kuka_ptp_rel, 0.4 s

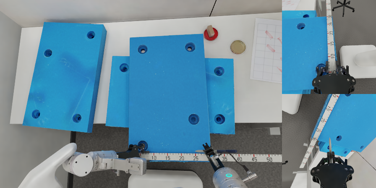R joints 115 45 -113 -119 13 40 64, 403 -135 266, 32 1 -95, 81 52 28, 8. L joints -82 53 109 -99 -51 11 -38, 375 70 144, 0 -69 -72, -100 0 0, 24. Camera 460 4 894, 19 11 -98, 0 -99 -11

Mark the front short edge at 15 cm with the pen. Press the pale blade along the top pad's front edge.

R: PTP_REL {A1 0.12, A2 0.07, A3 -0.09, A4 -0.06, A5 0.11, A6 -0.03, A7 -0.04}
R: GRIP(0.0)
L: PTP_REL {A1 0.00, A2 0.16, A3 0.03, A4 -0.38, A5 -0.08, A6 0.23, A7 0.50}
L: GRIP(35.1)
